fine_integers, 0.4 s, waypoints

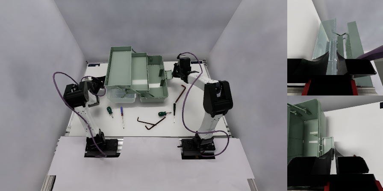R 513 -195 120, 80 15 -58, 4 -98 -21, 8. L 487 326 111, 97 -25 -4, 2 -10 99, 26. Camera -119 23 854, 51 2 -86, 0 -100 -2
51310,-19509,11950,-26271,897,-13129,785,48657,32633,11051,14133,9906,10728,2589

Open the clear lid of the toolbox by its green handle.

51551,-19294,12312,-26152,902,-13308,2832,48767,32766,11433,14069,9883,10872,5044
